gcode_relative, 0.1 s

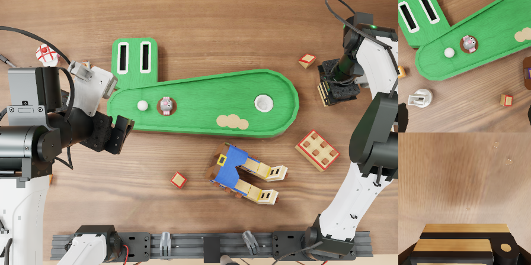R 395 -324 51, -5 1 -100, -98 -18 5, 63. L 251 202 289, 46 -30 -84, -43 -90 8, 98. Camera 32 22 907, 28 1 -96, -1 -100 -1

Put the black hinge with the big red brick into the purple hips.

T1 G91 G1 X-5.4 Y1.3 Z1.3 A0.0 B0.0 C4.0 S50.3
T2 G91 G1 X0.0 Y0.0 Z0.0 A0.0 B0.0 C0.0 S97.9
